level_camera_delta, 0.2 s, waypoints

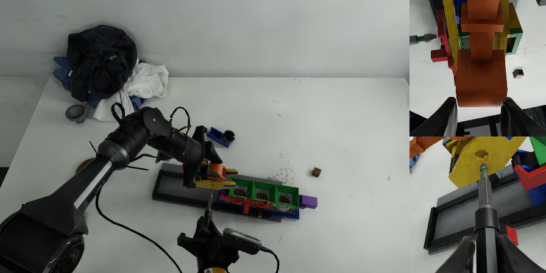R 3 670 217, -12 46 88, 85 51 -15, 14. L 24 599 329, 64 77 1, 18 -16 97, 30. Camera 774, 0 82 57, 100 0 0

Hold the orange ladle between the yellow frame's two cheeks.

R501499500500500500486 L500501500494500501489
